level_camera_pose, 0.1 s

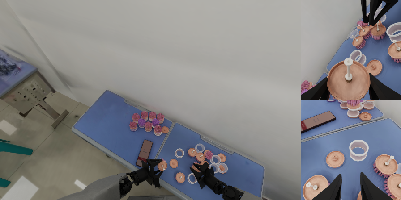R 235 866 143, -53 54 66, 78 1 63, 26. L 58 831 146, 85 31 43, 16 61 -77, 50. Base. Camera 972, 0 83 56, 100 0 0
R559716286447554566578501563026 L515708286585531543516561423050 B500500500

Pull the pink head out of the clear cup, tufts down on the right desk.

R558716293444556561573500568027 L516709286585533541519554418043
